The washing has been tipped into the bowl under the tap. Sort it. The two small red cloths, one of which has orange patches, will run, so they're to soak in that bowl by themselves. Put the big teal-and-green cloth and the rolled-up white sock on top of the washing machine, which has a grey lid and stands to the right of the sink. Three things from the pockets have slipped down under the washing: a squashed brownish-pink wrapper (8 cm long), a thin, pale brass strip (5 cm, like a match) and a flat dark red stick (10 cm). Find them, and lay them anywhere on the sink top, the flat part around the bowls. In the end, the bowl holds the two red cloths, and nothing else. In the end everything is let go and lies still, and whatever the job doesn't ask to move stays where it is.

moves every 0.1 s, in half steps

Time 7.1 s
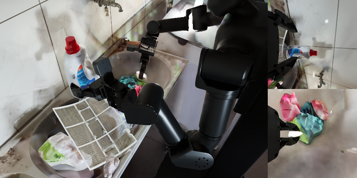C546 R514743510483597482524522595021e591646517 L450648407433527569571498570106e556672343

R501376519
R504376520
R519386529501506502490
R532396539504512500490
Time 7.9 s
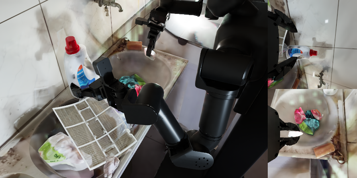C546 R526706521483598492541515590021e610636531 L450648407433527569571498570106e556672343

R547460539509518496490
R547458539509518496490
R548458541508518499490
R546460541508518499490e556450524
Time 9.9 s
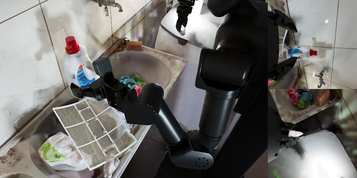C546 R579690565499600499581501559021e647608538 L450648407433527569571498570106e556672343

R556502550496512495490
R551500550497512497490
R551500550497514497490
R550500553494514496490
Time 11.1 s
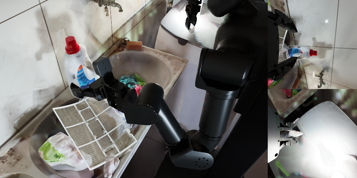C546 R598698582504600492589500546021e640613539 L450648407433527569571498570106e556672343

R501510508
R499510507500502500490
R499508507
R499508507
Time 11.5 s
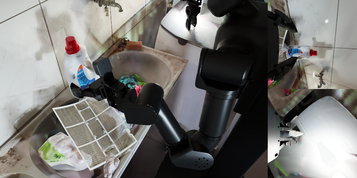C546 R600700583505600492589499545021e638614539 L450648407433527569571498570106e556672343

R499508507
R495504504499502503536
R494498502499502503536
R494496500501500502531
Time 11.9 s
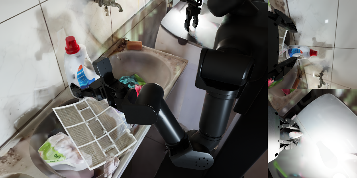C546 R600702584504600492589500545047e637614539 L450648407433527569571498570106e556672343

R494496502501500502514
R497496503500500500505
R497496503
R494498500e501490502
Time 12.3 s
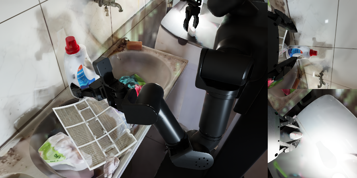C546 R599701584504600491589500545056e637614539 L450648407433527569571498570106e556672343

Re503490501
R503496503
hold
hold
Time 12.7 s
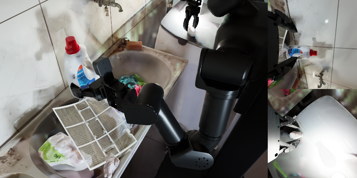C546 R599701584504600492589500545056e637613539 L450648407433527569571498570106e556672343

hold
hold
hold
hold
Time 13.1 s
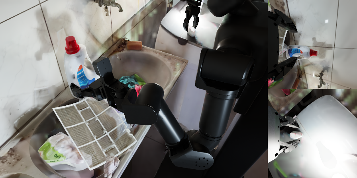C546 R599701584504600492589500545056e637613539 L450648407433527569571498570106e556672343

hold
R494454492
R487408484
R476428475506494504500
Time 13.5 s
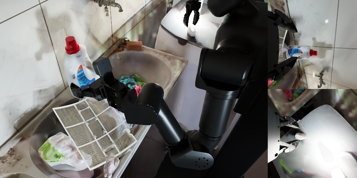C546 R598692582504600491590501544056e640610539 L450648407433527569571498570106e556672343

R464468461511488506500
R455492445510486504500
R452500444509486505500
R452506444509486505500
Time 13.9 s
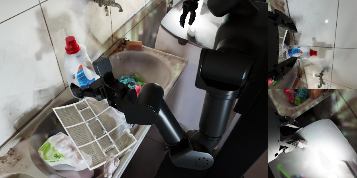C546 R587688573499600500586501551056e650604537 L450648407433527569571498570106e556672343

R455506445509486505500
R454506443509486505500
R454506443509488505500
R452506442509488505500
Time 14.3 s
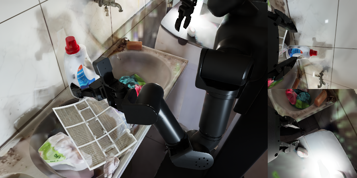C546 R577688563494600506582501558056e652602536 L450648407433527569571498570106e556672343

R452506444509486507500
R451508447509486507500
R451510447507488506500
R447512446507488506500
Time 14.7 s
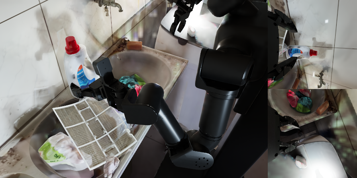C546 R567689553488599512577501564056e651603536 L450648407433527569571498570106e556672343

R446514449509486505500
R444516450509486505500
R444518450508488508500
R443520452505484507478
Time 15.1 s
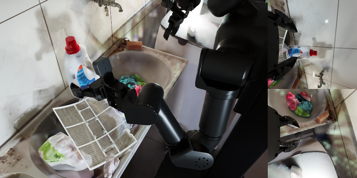C546 R555692544482597517571501571054e646608538 L450648407433527569571498570106e556672343

R443522452502478504478
R441524458499474503483
R441524464497472503494
R440524467495472504500
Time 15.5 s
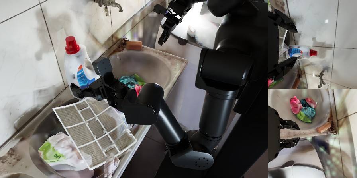C546 R544697536477596513556503583035e636616539 L450648407433527569571498570106e556672343

R438526467494474502500
R437528470496474502500e437548494
R438528472497474503500e438546492
R438530472495474504500
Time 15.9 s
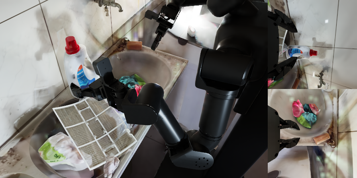C546 R532703531473596505539506592035e624624538 L450648407433527569571498570106e556672343

R440532476494474502500
R438530476497474503500
R438530476497476503500
R439532474496476502500
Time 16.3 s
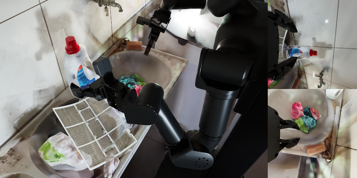C546 R520709526470595498522509597035e611628535 L450648407433527569571498570106e556672343

R439530474496474502500
R439530474496474502500
R440530476497476503500
R442532475497472503500
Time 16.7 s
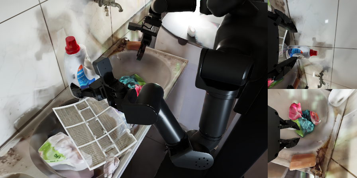C546 R507716521469595489503512599035e598630531 L450648407433527569571498570106e556672343

R443534474497470503500
R449538478496474502500
R459546480498478501500
R472554486500484500500
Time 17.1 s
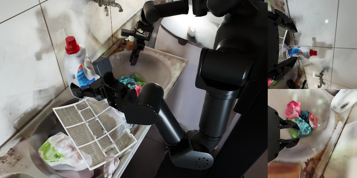C546 R497724517470594482485514598035e588629526 L450648407433527569571498570106e556672343

R484552487498488501500
R491544493500490500500
R498528494
R499524492500496500500
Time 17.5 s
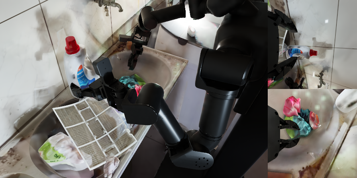C546 R495731516470593480479514597035e584631523 L450648407433527569571498570106e556672343

R496524495498494501500
R500526494499494498500
R500522494500496500500
R498518494500496500500
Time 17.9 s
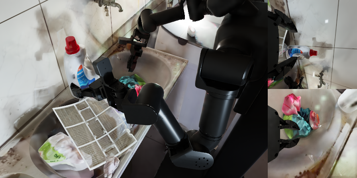C546 R494734515470593478476515596035e582632521 L450648407433527569571498570106e556672343

R500520496
R498518494500496500500
R500518494498494501500
R503512497
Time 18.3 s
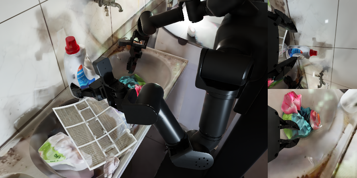C546 R494737515471593477473516595035e581634519 L450648407433527569571498570106e556672343

R503506497
R501502497
R501502497
R501502497
R501502497
R501502497
R499502498
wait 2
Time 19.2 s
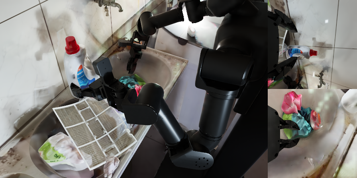C546 R494738514471593476473516595035e580634519 L450648407433527569571498570106e556672343

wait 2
R497506499
R495512498
R497512497
R497512497
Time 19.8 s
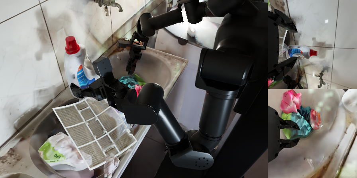C546 R493739514471593476473516595035e579635517 L450648407433527569571498570106e556672343

R497512497
R497512497
R497512499501502497500
R495512498
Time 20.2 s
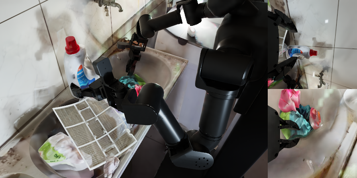C546 R492742514472593477473515595035e577636515 L450648407433527569571498570106e556672343

R497510497
R497512499
R497514497
R498512494
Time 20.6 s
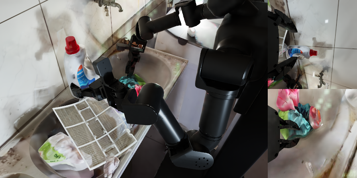C546 R492744513472593477474515595035e575637512 L450648407433527569571498570106e556672343

R498512496
R497512497
R497512497
R497512497
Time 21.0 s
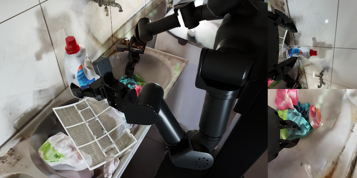C546 R491746513472593477474516595035e574637510 L450648407433527569571498570106e556672343

R496514495
R500500500
R500500500
hold
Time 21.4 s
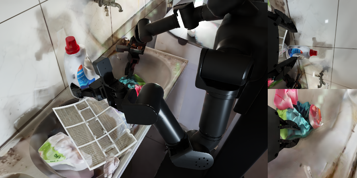C546 R491747513472593477474516595035e573638509 L450648407433527569571498570106e556672343

hold
R500500500500500500465
R500502500500500500465
R500502500500500500474
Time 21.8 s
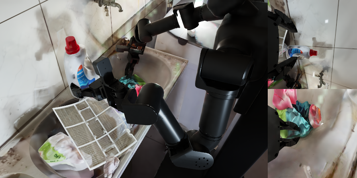C546 R490747513472593477474516595026e573638508 L450648407433527569571498570106e556672343

R500502500500500500474
R502500499500500500475
hold
hold
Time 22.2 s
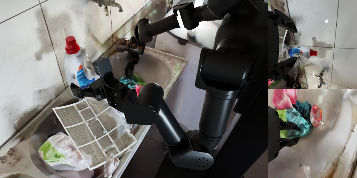C546 R490747513472593477473515595026e573638508 L450648407433527569571498570106e556672343

hold
hold
R503484497
R504468494
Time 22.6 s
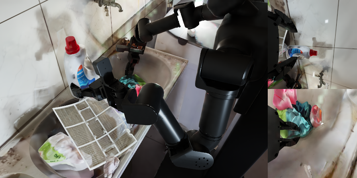C546 R491745513472593478474515595026e574637511 L450648407433527569571498570106e556672343

R502456490
R502454490
R509438490506496504490
R513422490515494509490
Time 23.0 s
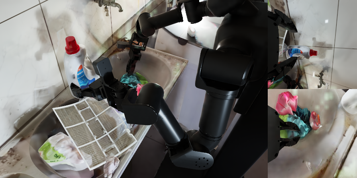C546 R493738511472594479474514596025e579634518 L450648407433527569571498570106e556672343

R516398480521492513490
R518386475523490514477
R520378474523488514480
R520378476523490514482e540488527
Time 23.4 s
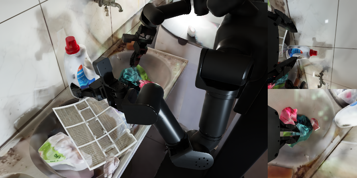C546 R499715506466594494467494594006e591628529 L450648407433527569571498570106e556672343

R524380479521492513489e535490520
R532386473516492513500
R535388481518492512500
R500500500500500500500
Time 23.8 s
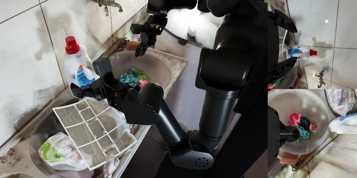C546 R505696502460591503464482591000e596626532 L450648407433527569571498570106e556672343

R500500500500500500500
R519494499
R498472494
R496492506
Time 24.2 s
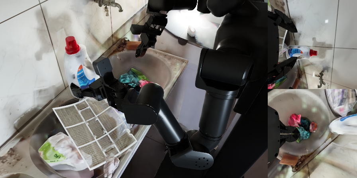C546 R507697502461592503464481591000e596628531 L450648407433527569571498570106e556672343

R497494503
R497496503
R502506506496514500540
R508518509488528498540
R515530509485534495540
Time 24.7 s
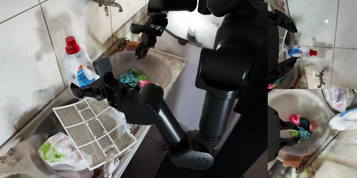C546 R508698502462592503475486596031e598629531 L450648407433527569571498570106e556672343

R517530510485536495540e519506505
R515530511485536495537e520502507
R516532517489534494526
R516532513487534495513
